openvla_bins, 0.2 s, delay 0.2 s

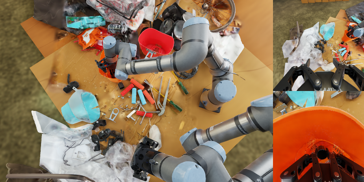R -166 -114 1272, -4 53 85, -67 -65 37, 37. L 1 261 734, -46 12 88, 36 -88 30, 88. Camera 1213, 0 -31 -95

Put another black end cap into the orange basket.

128 127 126 128 127 128 156 128 128 128 128 128 128 255
